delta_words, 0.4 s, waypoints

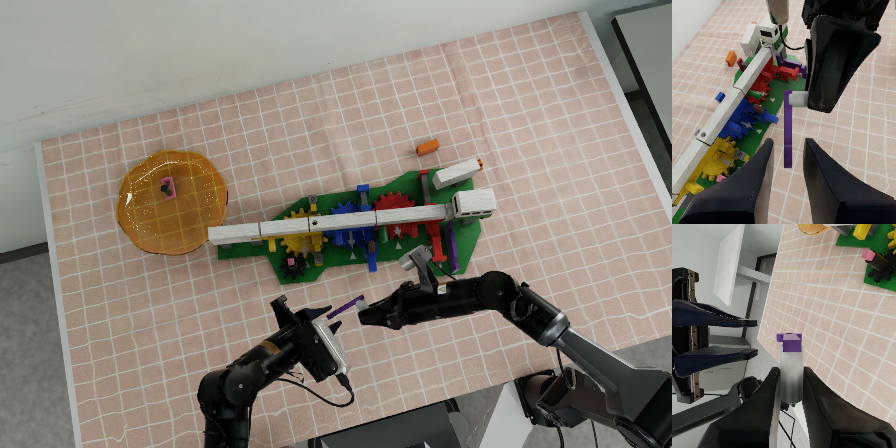R 57 925 86, -86 49 -14, 41 82 39, 15. L -12 907 77, 60 65 47, 52 13 -84, 22. Camera 1180, 0 97 26, 100 0 0

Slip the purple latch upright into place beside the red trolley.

R right 36 up 7 away 18 tipaway 6 cw 7 tipright 13 close 15 L right 23 down 32 away 18 tipnear 6 cw 4 tipright 5 open 57
